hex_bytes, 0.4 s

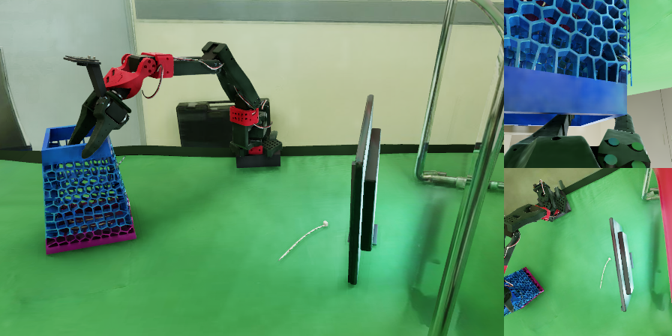R -265 216 596, -58 62 -53, 69 2 -72, 38. Camera 383, -3 41 91, 100 7 0

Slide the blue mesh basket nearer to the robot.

7C887281E7C37F37C3FFF
